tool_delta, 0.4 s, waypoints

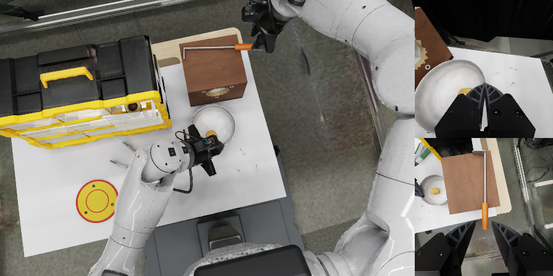R 134 822 435, -26 97 0, -1 -1 100, 35. L 39 962 169, 61 74 28, 41 0 -91, 3. Camera 1025, 0 98 20, 100 0 0

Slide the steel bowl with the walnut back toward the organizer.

R500500500501500500501 L467514470500500501497
